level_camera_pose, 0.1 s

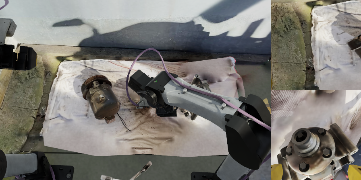R 131 714 356, 38 83 41, -5 -42 91, 69. L -350 499 378, 3 87 49, 100 0 -7, 94. Camera 822, 0 88 48, 100 0 0
R533679339538583541495458591069 L412625344503587549600500493094

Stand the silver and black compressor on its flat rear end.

R532680338543579545482459589068
